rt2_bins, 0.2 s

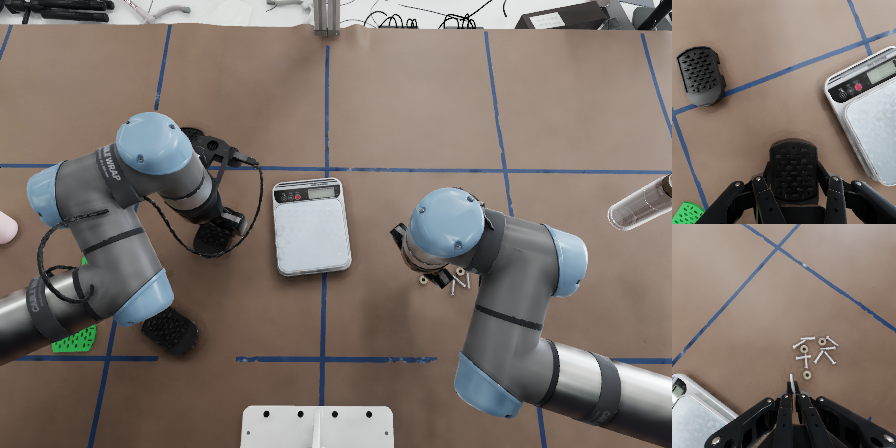R 374 -177 68, 10 -8 -99, -77 -64 -2, 6. L 447 200 52, 0 0 -100, -34 -94 0, 66. Camera 192 -21 786, 33 -1 -94, 0 -100 1

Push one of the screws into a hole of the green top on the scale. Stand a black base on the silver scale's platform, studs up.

0 143 138 136 166 148 64 255 127 90 130 128 128 54 108
